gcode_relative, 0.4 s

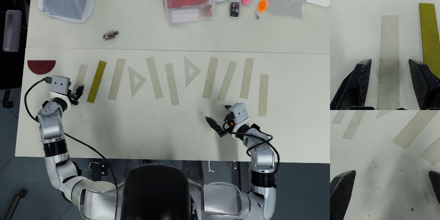R 232 -202 46, 60 52 -61, 46 -85 -27, 84. L 341 295 24, 71 -20 -68, -25 -97 3, 44. Camera 135 -2 857, 14 -2 -99, -2 -100 2

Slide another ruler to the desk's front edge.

T2 G91 G1 X4.5 Y-1.9 Z-0.9 A0.3 B0.2 C-0.5 S44.6
